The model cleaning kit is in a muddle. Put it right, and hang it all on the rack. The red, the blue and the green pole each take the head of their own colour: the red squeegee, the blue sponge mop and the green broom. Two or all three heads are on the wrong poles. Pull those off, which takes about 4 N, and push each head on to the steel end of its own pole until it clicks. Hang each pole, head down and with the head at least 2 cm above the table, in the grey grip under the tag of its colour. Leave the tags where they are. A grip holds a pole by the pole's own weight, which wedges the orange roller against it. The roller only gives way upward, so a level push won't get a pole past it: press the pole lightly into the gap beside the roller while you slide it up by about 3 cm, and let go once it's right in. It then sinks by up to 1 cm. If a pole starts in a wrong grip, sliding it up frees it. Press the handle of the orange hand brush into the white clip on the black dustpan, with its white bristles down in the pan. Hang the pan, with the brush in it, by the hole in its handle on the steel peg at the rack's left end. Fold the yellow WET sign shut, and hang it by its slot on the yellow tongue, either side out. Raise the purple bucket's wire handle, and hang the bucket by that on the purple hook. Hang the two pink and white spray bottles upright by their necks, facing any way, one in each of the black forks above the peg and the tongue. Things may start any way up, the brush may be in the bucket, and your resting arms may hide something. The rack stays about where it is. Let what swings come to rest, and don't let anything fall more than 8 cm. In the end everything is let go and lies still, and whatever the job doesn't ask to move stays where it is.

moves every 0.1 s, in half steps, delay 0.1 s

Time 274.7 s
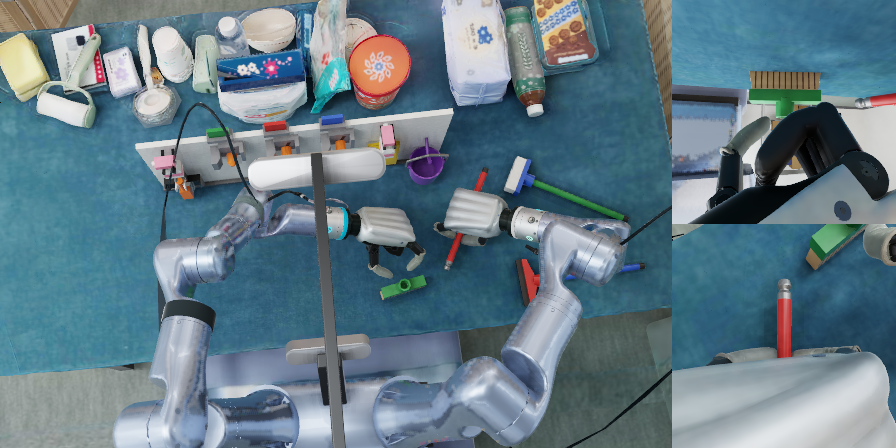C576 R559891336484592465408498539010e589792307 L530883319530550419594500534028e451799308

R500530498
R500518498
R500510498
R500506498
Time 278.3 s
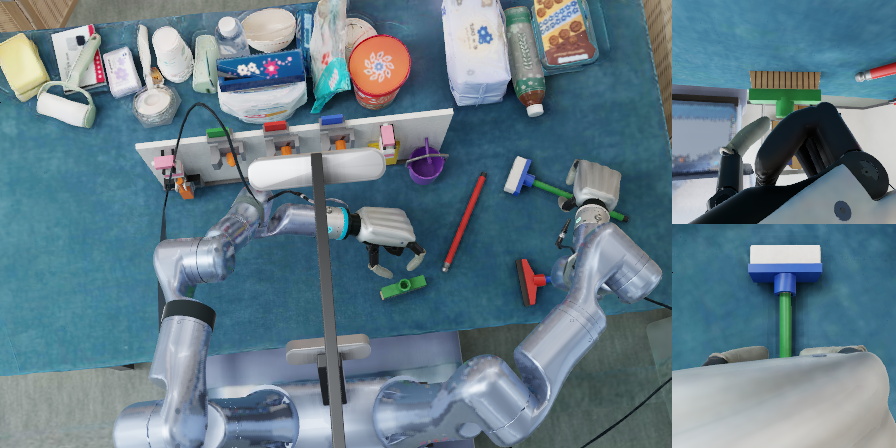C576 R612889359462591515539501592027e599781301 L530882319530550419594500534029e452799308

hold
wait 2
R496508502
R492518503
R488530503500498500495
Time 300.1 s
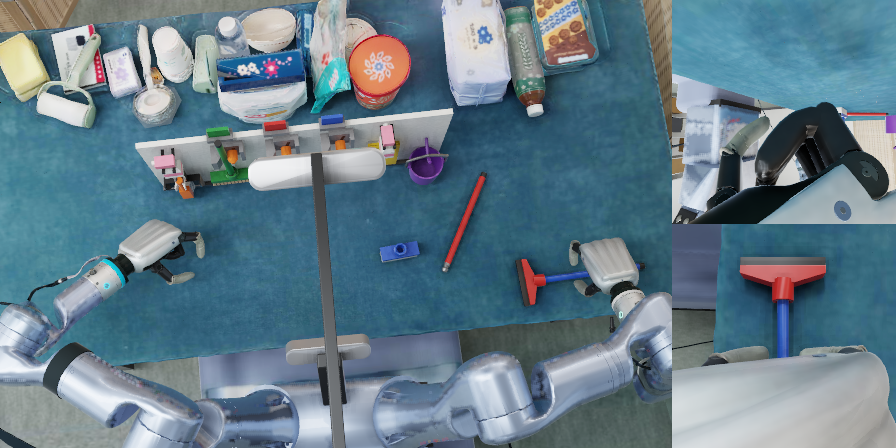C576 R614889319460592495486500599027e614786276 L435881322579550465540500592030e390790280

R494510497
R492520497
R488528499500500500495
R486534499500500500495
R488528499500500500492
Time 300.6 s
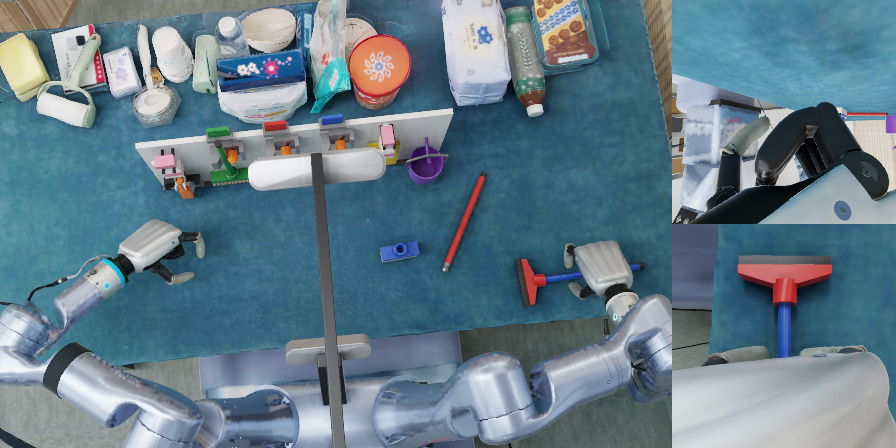C576 R612892318460592494486500599027e614788276 L435881322579550465540500592030e390790280

R494518499500500500493
R500506502500502500480
R500502502500502500483
R500498502500500500495
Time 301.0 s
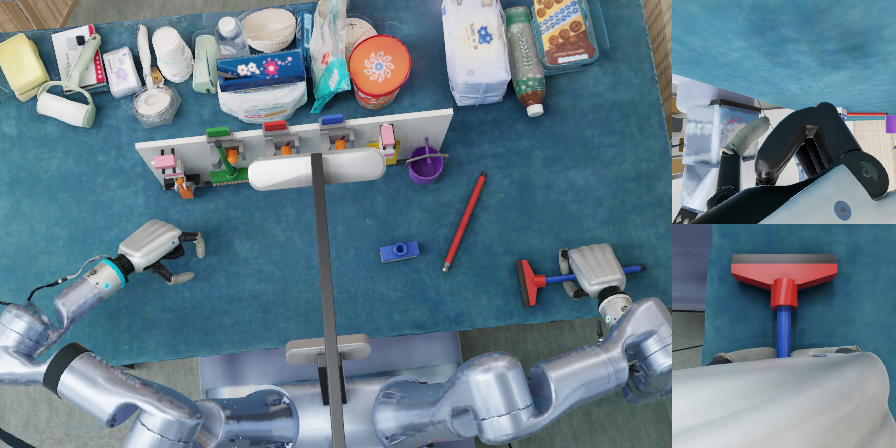C576 R611897318460591494486500599010e613792276 L435881322579550465540500592030e390790280

R502498502500500500495
R500498502500500500495
R500490502 L522500498
R500480502 L542500498498500496500
R486464503509492495495 L587496497495500489500
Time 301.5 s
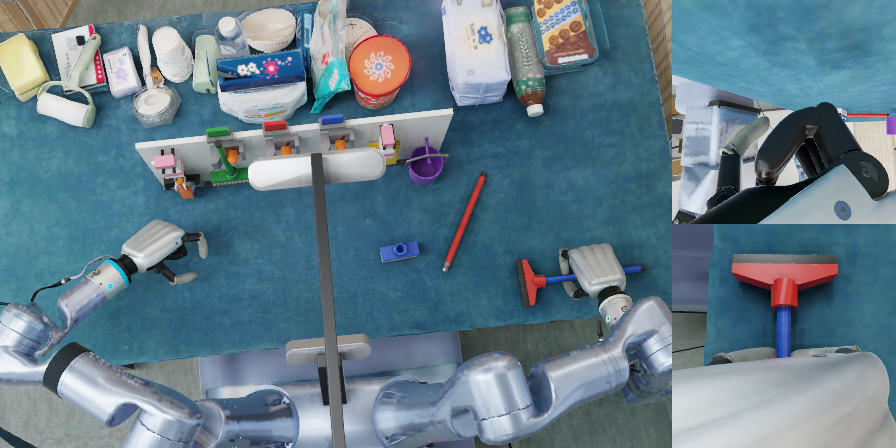C576 R611896318460591494486501599010e613791276 L438881322579550465540500592030e390790280

R468454503517484490495 L619498496495500489500
R436452500532474485495 L644492490493500485505
R416452500542466480495 L644492488491500485505
R398456498546462480495 L644492488491502485505
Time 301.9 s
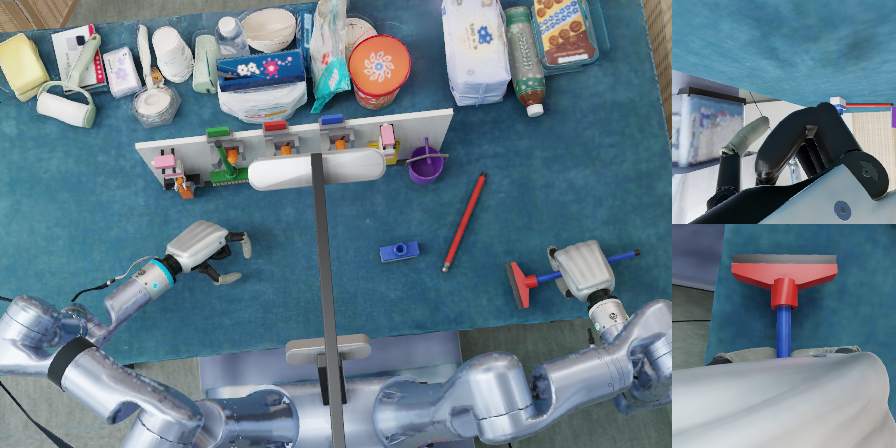C576 R602887318472596505469487594010e614788274 L460881321582544465540500592031e393792283

R398456498546460479495 L644494488493502485500
R396458496546458479495 L644494488494500483500
R398456498546458479495 L646492486492500483500
R398460498546458479495 L642492488491502485505
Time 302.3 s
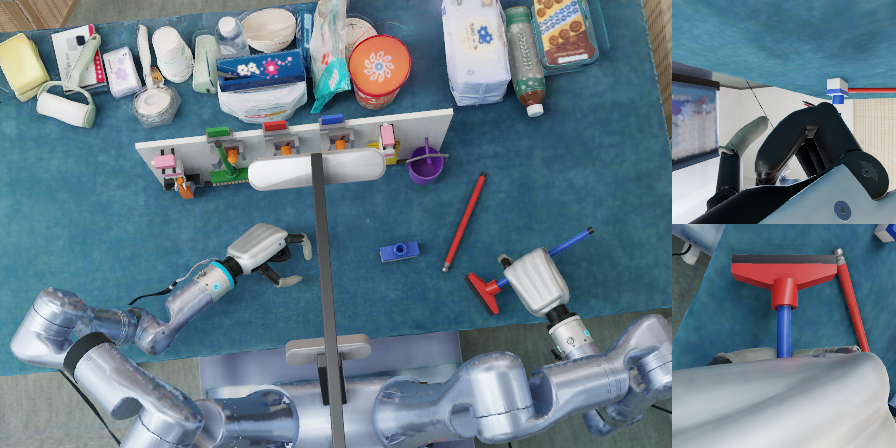C576 R582878317486594531438467571010e614796270 L488880320586536463540500592033e400802287

R398464498549458477495 L640490488493502485505
R396474498547456477495 L605492490495500489500
R396480496547456477495 L573494491495500491500
R398486498547456477495 L534498497
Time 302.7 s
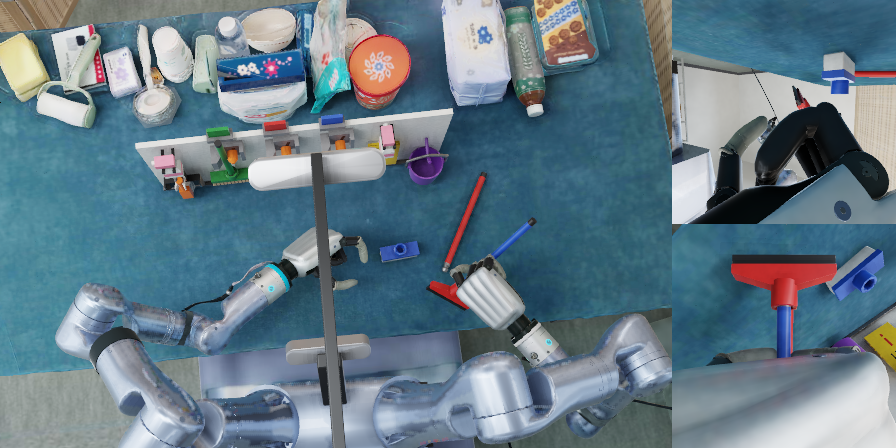C576 R561872317489580559414463534010e610804272 L512879319588527462540500592035e410812290

R396490496547456477495 L512500497
R398492496547456475495
R398494496545456474495
R402494498545458474495
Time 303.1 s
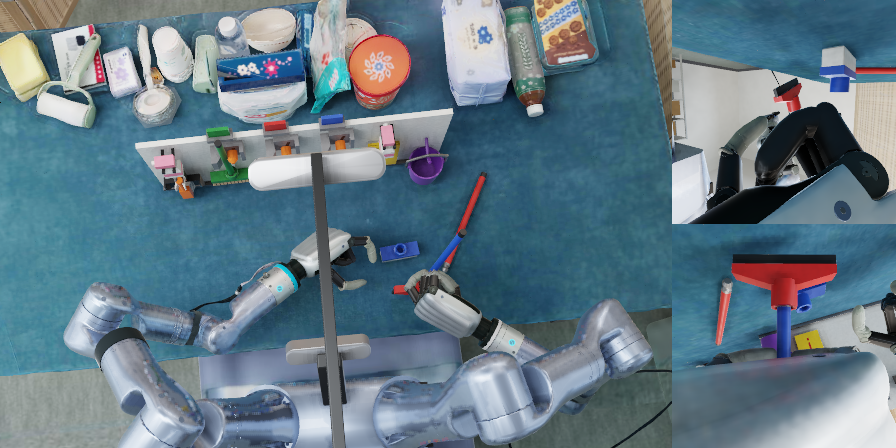C576 R540870316481558579403477494010e604809279 L515879318588526461540500592035e412813291

R406494497543458474495
R430494497530470483495
R454496497519480490495
R478498500509490495495
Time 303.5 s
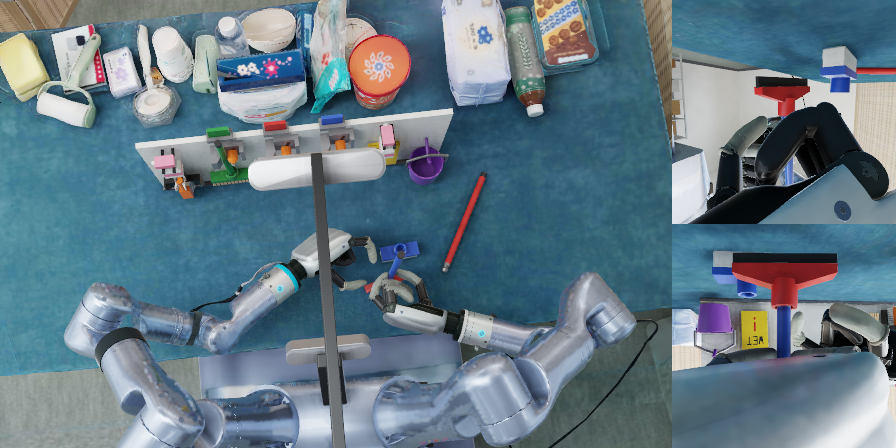C576 R524869316468540586406498466010e599809289 L515879318588526461540500592035e412813291

R490498499
hold
hold
hold
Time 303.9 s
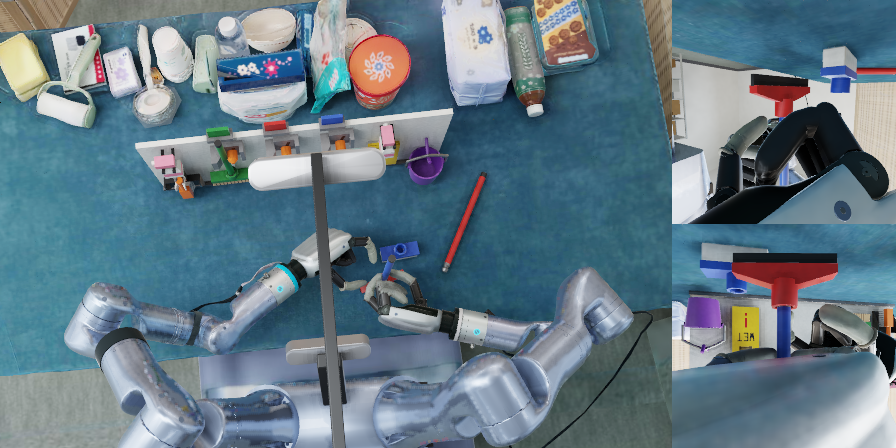C576 R522869316467538586407500464010e599808290 L515879318588526461540500592035e413814291

L511502495
L519504490500500504500
L530504485500498504496
L538502484
L532502485500500498495
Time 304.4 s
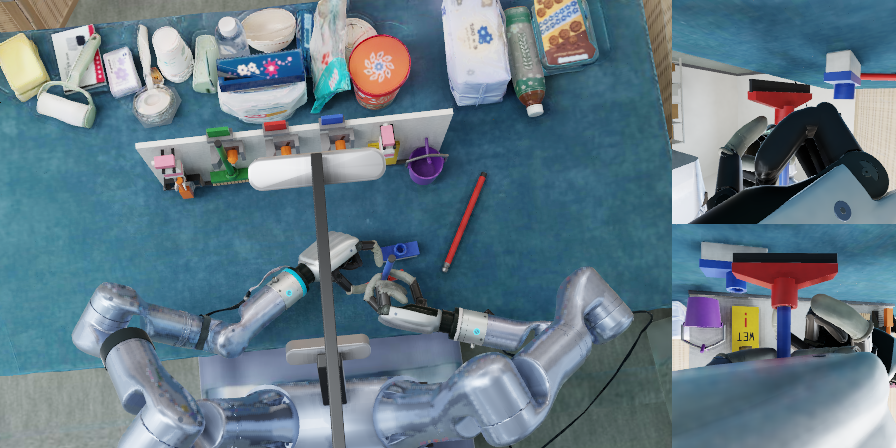C576 R522869316466538586407500464010e599808290 L518880317588529462539501592035e415815291

L519502492500500500495
L506500501500500500469
L502498500500500498471
L500500500500500500485
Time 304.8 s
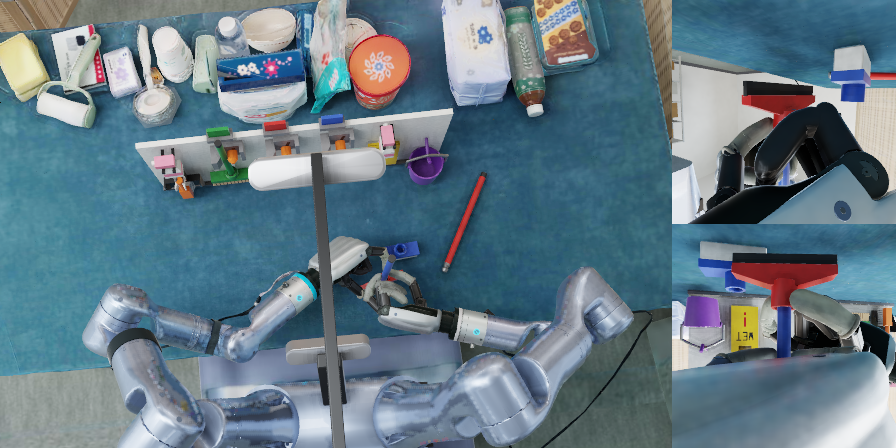C576 R522869316466538586407500463010e599808290 L522881315588528462539502592021e418818291

L500500500500500500485
L500498500500500500485
R502488500 L500504500
R502476500 L500510500
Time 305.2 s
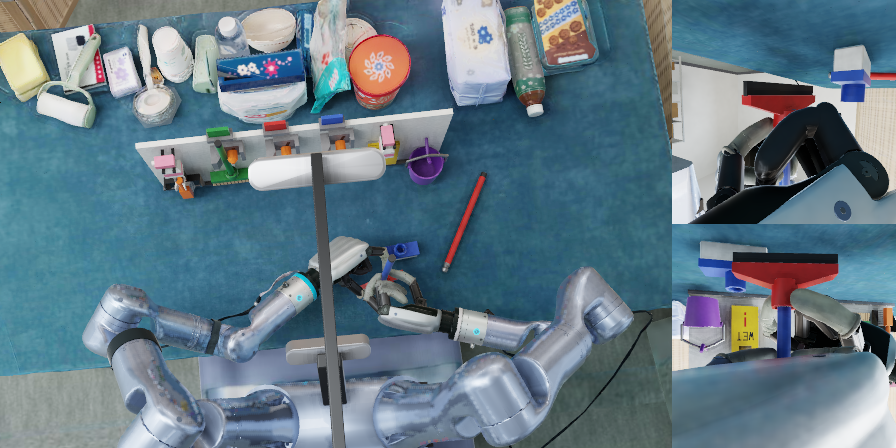C576 R522869316466538586407500464010e599808291 L522881315588528462540501592021e418818291

R500466500 L498518500
R500466500 L498518500
R500480500 L500510498
R500494500 L500504498
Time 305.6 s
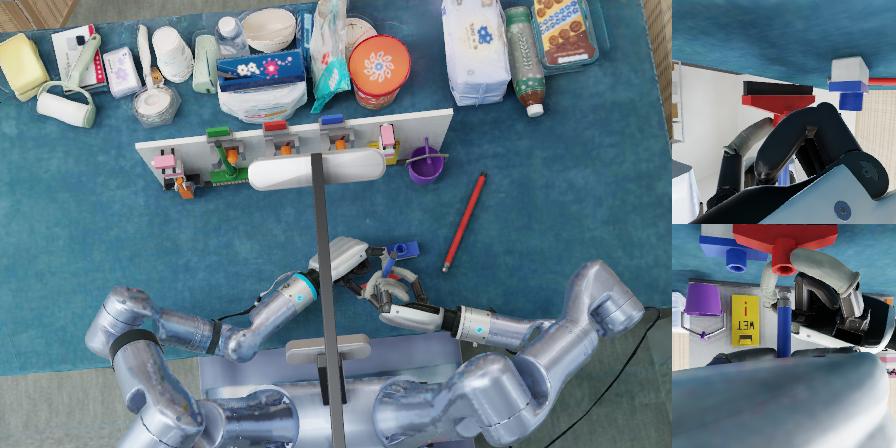C576 R522862316466538586407500464010e601803292 L522883315588528462539501592021e419819290

hold
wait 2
L482502498
L464502496
R512504521500504498495 L424502494500500498490
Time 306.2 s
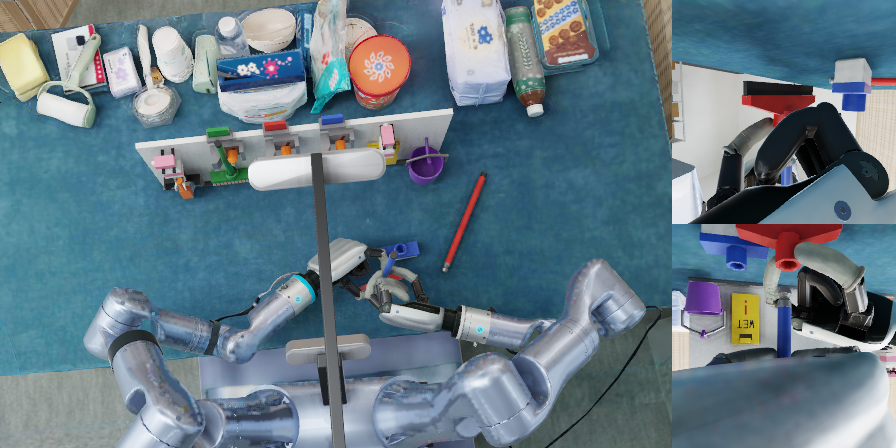C576 R522862316466538586407500464010e601802292 L522883314588528461540501592021e418819290

R524510541500510498495 L397502490498500496490
R537518568502516498495 L380508494
R544526583502518498495 L380506494500498502490
R530524557502512500495 L408504497
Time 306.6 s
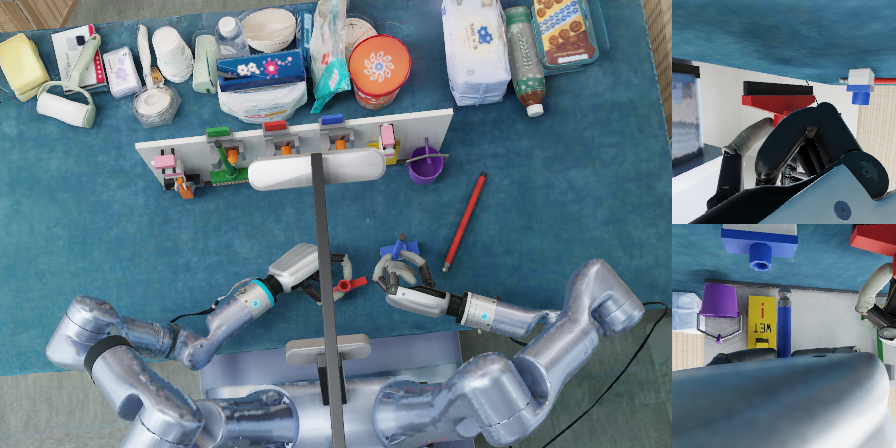C576 R528865326474539588404502471010e600803292 L502883312589524461540502592021e406813286

R514518523502506500495 L436508498502500502490
R502510504 L472502499
R502502502 L488504503
L496498504
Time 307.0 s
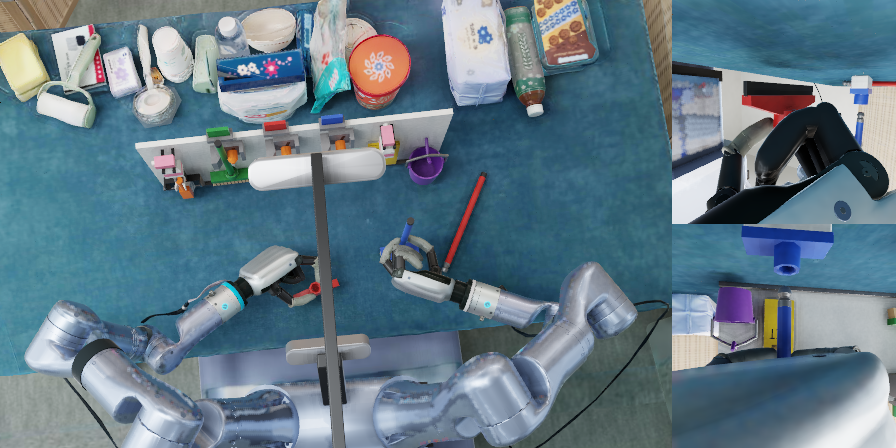C576 R531868331478538590403503475010e599806292 L491884311589524461540502592021e401809284

L496498504
L498498502
L500500500
hold
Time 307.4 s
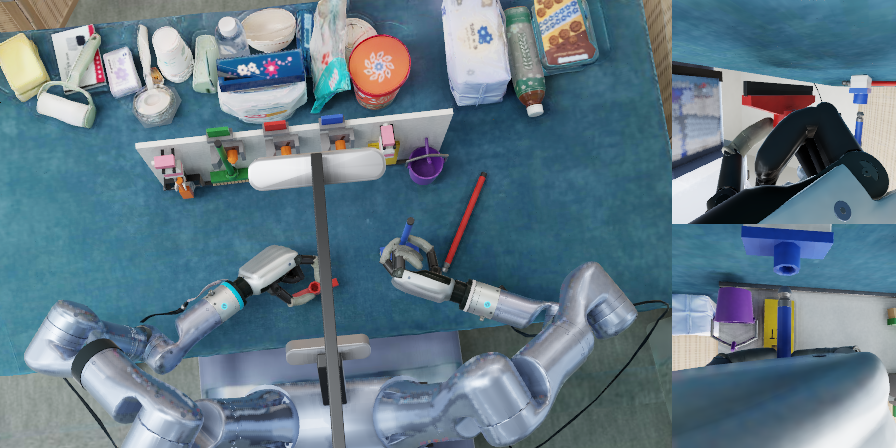C576 R531868331478538590403502475010e599806292 L491884311589524461540501592021e401809284

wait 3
R500506500
R500512500
R500512500
R500512500
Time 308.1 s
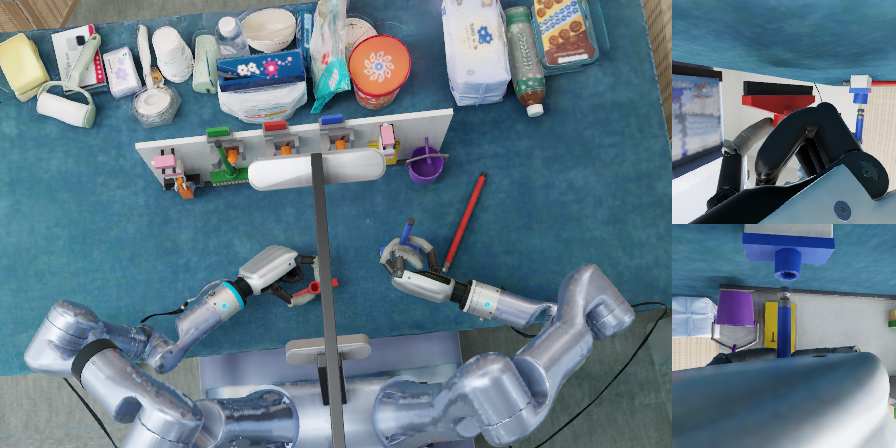C576 R531870332478538590403502475010e599808291 L491884311589524461540501592021e401809284

R498514498
R498514498
R500512498
R500512498
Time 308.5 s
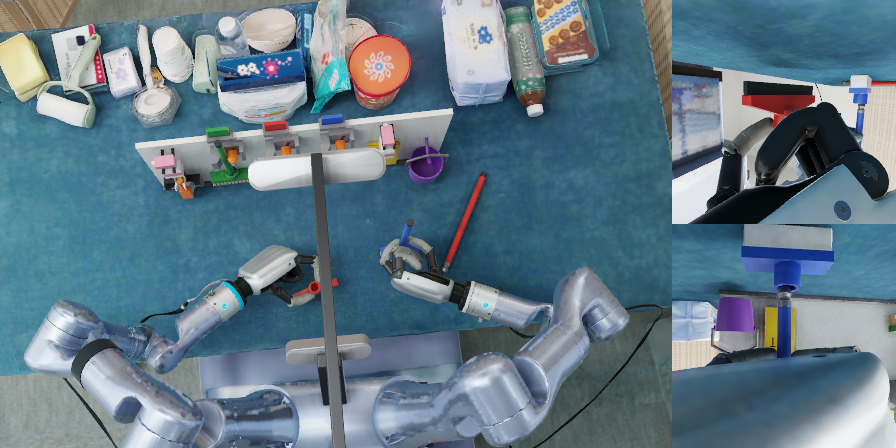C576 R531872332478538590403502475010e597810290 L491884311589524461540501592021e401809284

R500514498
R498514498
R498514498
R500514498
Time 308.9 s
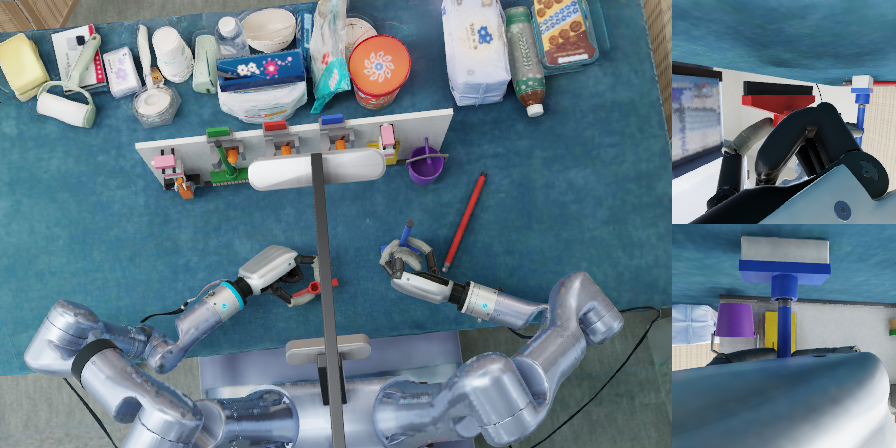C576 R531875332478538590403502475010e596813289 L491884311589524461540501592021e401809284

R500516496
R498516496
R498514496
R498514496
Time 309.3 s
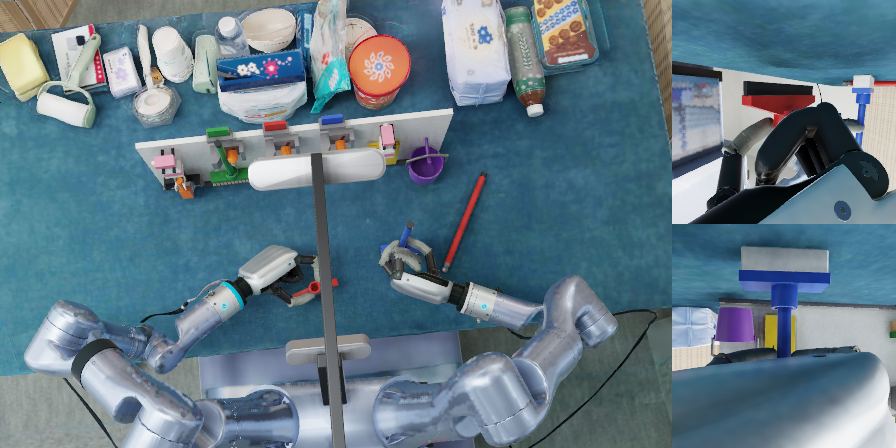C576 R531876332478537590403501476010e595815288 L491884311589524461540501592021e401809284

R500514496
R500514496
R500500500500500500495
hold
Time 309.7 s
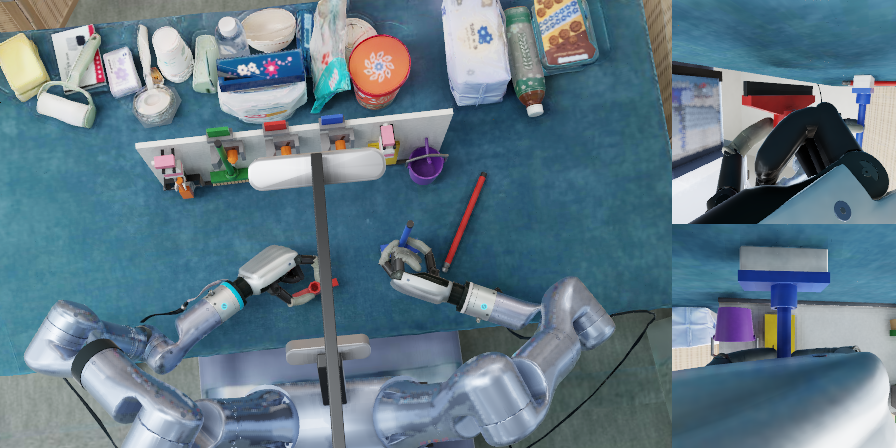C576 R531876332478536590403501476010e594816288 L491884311589524461540501592021e401809284

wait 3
R498494500
R496486502
R480472522
R464462541500502500495
R441462562498506500495
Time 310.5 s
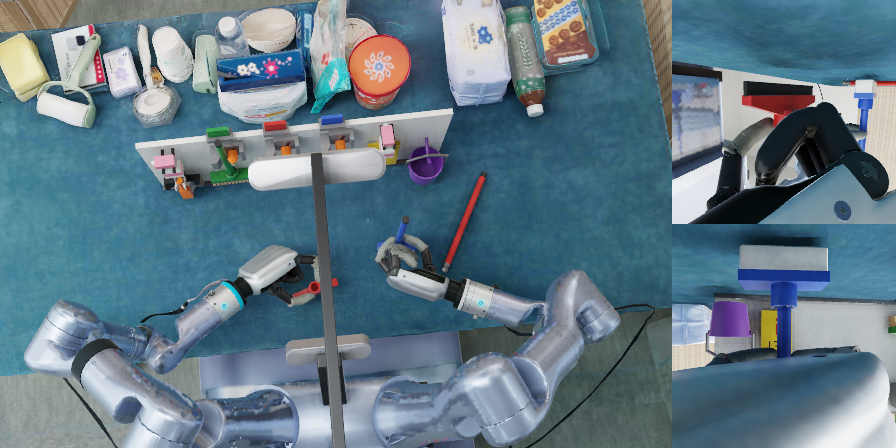C576 R528873334478537590403501476010e595812291 L491884311589524461540501592021e401809284

R428468573
R422486579498504500495
R422506579498506500495
R425522571498504500495
